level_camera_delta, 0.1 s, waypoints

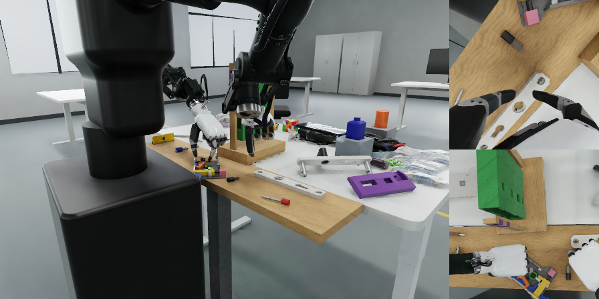R 76 256 781, 3 98 18, 13 -18 97, 20, tips -3 115 203, -4 157 209, -13 120 143, -34 125 145, -52 130 146. L -75 301 894, -21 96 -20, 75 2 -66, 56, tips 10 97 208, 12 172 214, 20 120 144, 41 126 145, 59 131 145. Camera 348, 0 30 95, 100 1 0

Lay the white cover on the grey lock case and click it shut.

R500499500500500500505t500501500i500499500 L490480530507495501543t499486499i500513501
